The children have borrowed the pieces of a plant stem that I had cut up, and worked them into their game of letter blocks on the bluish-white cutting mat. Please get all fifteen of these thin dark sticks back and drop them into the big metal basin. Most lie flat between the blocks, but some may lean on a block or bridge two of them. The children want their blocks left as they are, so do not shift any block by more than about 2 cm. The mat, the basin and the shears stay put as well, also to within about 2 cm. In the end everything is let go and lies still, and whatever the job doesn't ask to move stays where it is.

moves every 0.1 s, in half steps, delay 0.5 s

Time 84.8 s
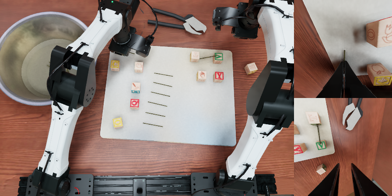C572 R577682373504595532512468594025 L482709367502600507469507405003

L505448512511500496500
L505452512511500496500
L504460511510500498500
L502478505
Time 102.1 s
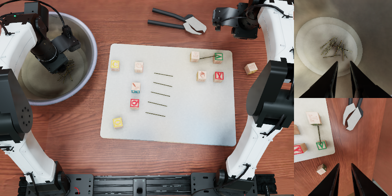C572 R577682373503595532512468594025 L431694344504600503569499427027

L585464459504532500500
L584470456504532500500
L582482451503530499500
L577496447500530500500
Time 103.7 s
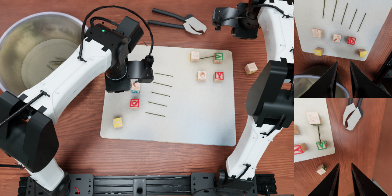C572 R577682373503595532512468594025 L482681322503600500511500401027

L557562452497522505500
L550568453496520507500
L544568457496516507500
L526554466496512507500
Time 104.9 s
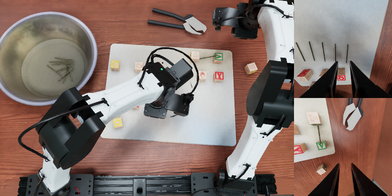C572 R577682373503595532512468594025 L510702310501600502482502402027

L495530482
L496530485496504503500
L495526484496504505500
L495520482496504505500
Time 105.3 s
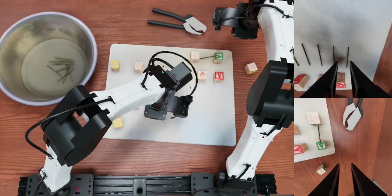C572 R577682373503595532512468594025 L510707310500600501482501402027

L495514482
L496512485
L496510485
L496510485
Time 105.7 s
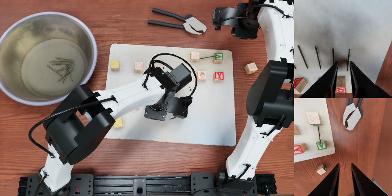C572 R577682373503595532512468594025 L510710310500600501482501402027

L496510485
L498508486
L498506490
L500502496
hold
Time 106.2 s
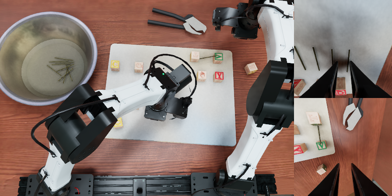C572 R577682373503595532512468594025 L510711309499600501482500402027

hold
hold
L500496500500500500473
L498494499500500500473
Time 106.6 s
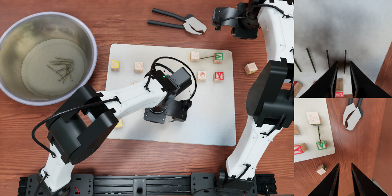C572 R577682373503595532512468594025 L509712308498600500481499402027

L500494500500500500492
L500494500
L512476508504500495500
L521456517507500490500
L521416517508500488497
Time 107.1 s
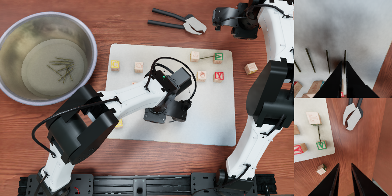C572 R577682373503595532512468594025 L509712308498600500481499402008

L522378518508500488497
L501368525511494487498
L483376534512488486497
L455402533507484490497
L438420541505478494497
L433428541505478494497
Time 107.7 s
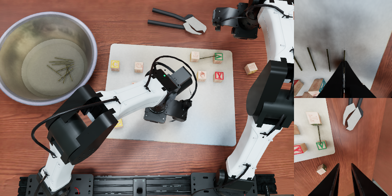C572 R577682373503595532512468594025 L509709307497600499481498402003

L431434537505478494497
L424440536505478494497
L422448533504478495497
L418454531504478495497
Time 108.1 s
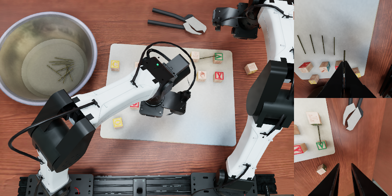C572 R577682373503595532512468594025 L505695309498600500486500401003

L418458531504476495497
L416458530504476495498
L416458530504476495497
L414460529503476495497
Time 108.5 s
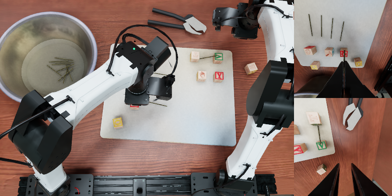C572 R577682373503595532512468594025 L494687316500600501498501400003

L416462530503476495497
L417464533505476494497
L421462535508478493497
L422458535509478491497
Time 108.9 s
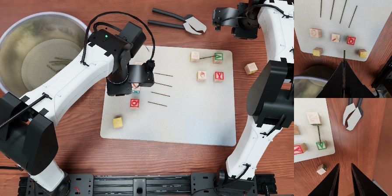C572 R577682373503595532512468594025 L481683322500600502512502401003

L422464537508476493497
L423468543511476492497
L428474543510478494497
L429492541507478495497
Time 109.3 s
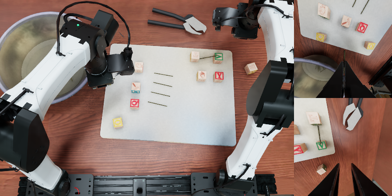C572 R577682373503595532512468594025 L467682327500600501526501403003

L430508543507478495497
L438518541504478495497
L442530536504480497497
L445538535503480499497
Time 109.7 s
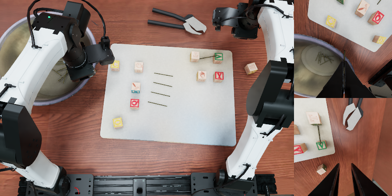C572 R577682373503595532512468594025 L453680332502600502539501408003

L447544530501480498497
L460532514496484498497
L467530508496486498497
L471528510498488499497
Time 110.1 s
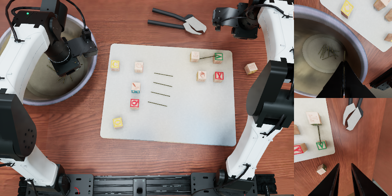C572 R577682373503595532512468594025 L442683337503600504550502414003

L471530510500486500497
L473528505497486501497
L476520504497488501497
L476516504498488499497
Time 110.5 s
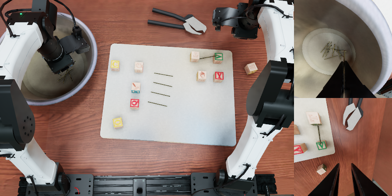C572 R577682373503595532512468594025 L436690342502600505557503418003

L475514506500488500497
L475514506500488500497
L479516503497490501497
L479516501497490501497
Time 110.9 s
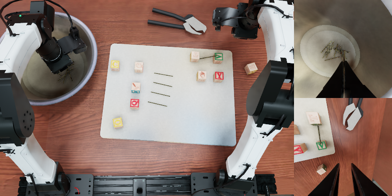C572 R577682373503595532512468594025 L433694344502600505560502420003

L481510502499490502497
L484504501500492500497
L485502499499492502497
L486502497499492502497
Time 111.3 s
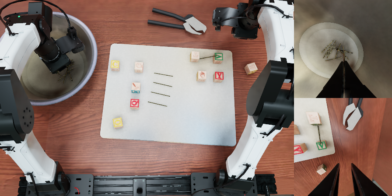C572 R577682373503595532512468594025 L431696345502600505562503421003

L486502497499492502497
L486502497499494502497
L487500498
L491500500
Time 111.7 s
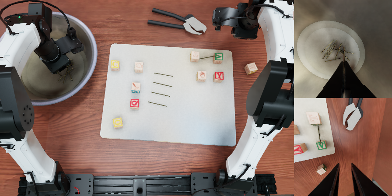C572 R577682373503595532512468594025 L430698345502600504563502422003

L496500500
hold
hold
hold
L523466507504510500525
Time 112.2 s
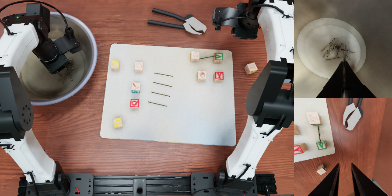C572 R577682373503595532512468594025 L429698345502600504565502424003

L547432514509520500525
L572398507507530499515
L595372502510540498500
L605372489511544496500
L609382482511544496500
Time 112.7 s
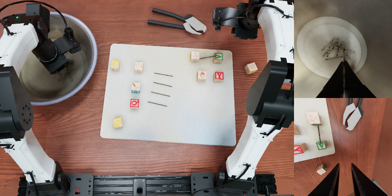C572 R577682373503595532512468594025 L428698345501600504565502424003

L605414476509540495500
L599440475507536495500
L589454473507532495500
L589464473507530495500
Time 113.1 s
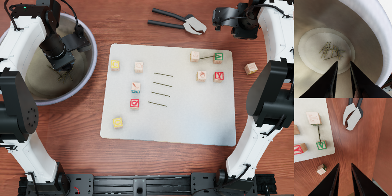C572 R577682373503595532512468594025 L438688342501600498555498416027

L591470469508530493500
L590478466507530495500
L589488464507528495500
L587498463504528495500
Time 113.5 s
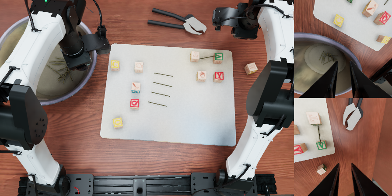C572 R577682373503595532512468594025 L454680338501600496538496407027

L587502464506526496500
L586508466506526496500
L584516465504524497500
L581520466503524499500
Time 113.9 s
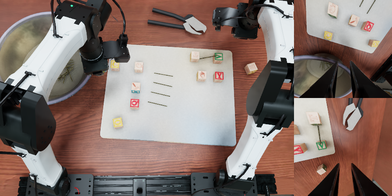C572 R577682373503595532512468594025 L467679333500600496523496403027

L578530465502524501500
L576538464499524502500
L572538462498524504500
L570542465500522504500
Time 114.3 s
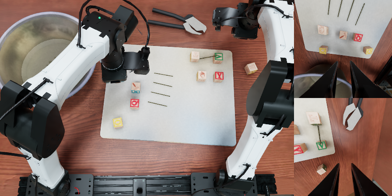C572 R577682373503595532512468594025 L481682328501600499508498400027

L571544468501522503500
L569544469501520503500
L563550471501518503500
L558550477502516501500
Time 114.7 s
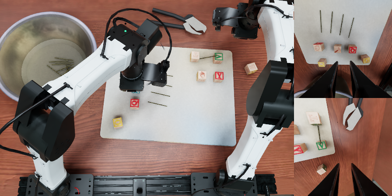C572 R577682373503595532512468594025 L492686324501600500497500400027

L544536484503512499500
L525534490500508500500
L514534494
L507538490
